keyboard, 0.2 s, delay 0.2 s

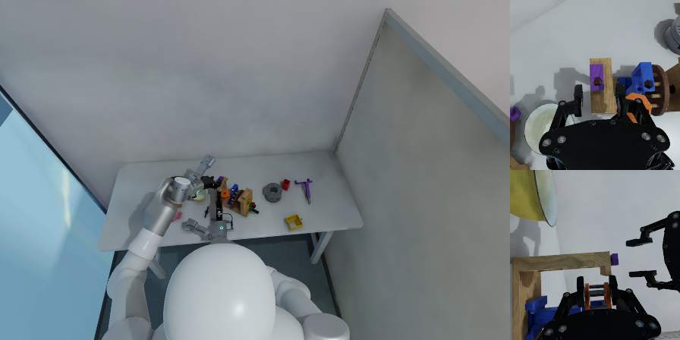R -153 1037 675, -9 -4 99, 0 -100 -4, 30. L -169 972 719, 38 64 66, 87 0 -50, 37. Camera 1142, 1 78 63, 100 -1 0

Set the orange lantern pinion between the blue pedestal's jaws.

R> x30 L> d1 f1 w1 x1
